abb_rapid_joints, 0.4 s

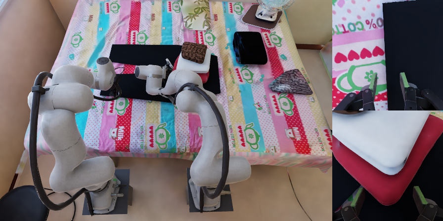R joints 6 68 33 -67 -90 97 129, 748 -146 39, 36 -74 -57, -90 -44 1, 90. L joints 13 29 -15 -119 13 146 -91, 590 270 42, 0 0 -100, 99 -13 0, 48. Camera -145 -40 1197, 46 -3 -89, -3 -100 2
T_ROB_R: MoveAbsJ [5.9,68.0,33.3,-66.9,-90.2,96.7,128.7], vmax, fine, tool0;
T_ROB_R: g_MoveTo 90.2;
T_ROB_L: MoveAbsJ [13.4,29.2,-14.9,-118.6,12.5,146.3,-90.8], vmax, fine, tool0;
T_ROB_L: g_MoveTo 47.6;

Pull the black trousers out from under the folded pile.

T_ROB_R: MoveAbsJ [4.9,68.6,33.2,-66.8,-90.5,99.3,128.3], vmax, fine, tool0;
T_ROB_L: MoveAbsJ [13.1,30.7,-14.3,-118.8,13.2,148.1,-90.9], vmax, fine, tool0;
T_ROB_L: g_MoveTo 47.9;
